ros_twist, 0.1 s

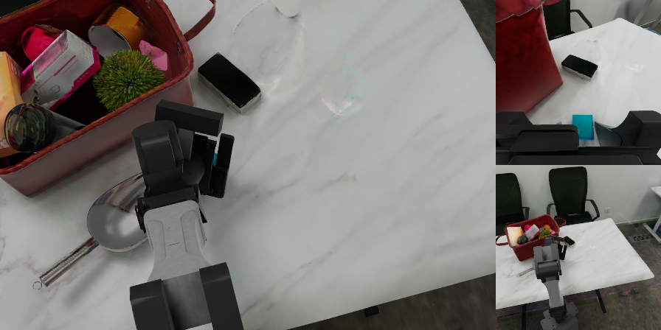R 356 -189 28, 48 -58 -65, -77 -64 1, 68. Camera 1 -33 959, 31 -22 -93, -58 -81 0

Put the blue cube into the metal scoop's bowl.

twist: {linear: {x: 0.000, y: 0.000, z: 0.000}, angular: {x: 0.00, y: 0.00, z: 0.00}}
gripper: {position: 0.067}
